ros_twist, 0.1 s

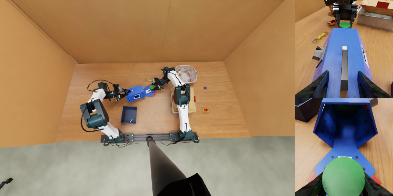R 427 -21 62, -27 81 -51, 95 32 0, 43. L 358 201 125, 29 -89 -35, -95 -31 1, 39. Camera 19 35 896, 35 -1 -94, -2 -100 0

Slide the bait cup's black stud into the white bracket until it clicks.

right_twist: {linear: {x: 0.000, y: 0.000, z: 0.000}, angular: {x: 0.00, y: 0.00, z: 0.00}}
right_gripper: {position: 0.000}
left_twist: {linear: {x: -0.001, y: -0.008, z: 0.002}, angular: {x: 0.00, y: 0.00, z: 0.00}}
left_gripper: {position: 0.040}
